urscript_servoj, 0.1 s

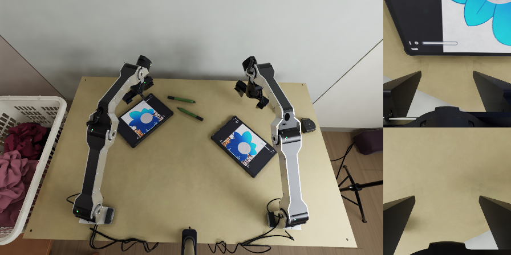R joints 13 147 141 -76 10 56, 517 -271 46, 15 -16 -98, 70 71 -1, 88. L joints -11 149 136 -65 -20 -59, 545 281 34, 27 28 -92, -74 67 -1, 88. Camera -4 8 792, 44 0 -90, 3 -100 2
servoj([0.2317, 2.5700, 2.4577, -1.3266, 0.1738, 0.9800]) # right
rq_move(0) # right
servoj([-0.1944, 2.5931, 2.3752, -1.1364, -0.3406, -1.0306]) # left
rq_move(0) # left

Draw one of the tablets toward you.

servoj([0.2496, 2.3962, 2.1983, -1.2560, 0.1526, 1.0015]) # right
servoj([-0.2027, 2.5919, 2.2927, -1.0849, -0.3138, -1.0420]) # left
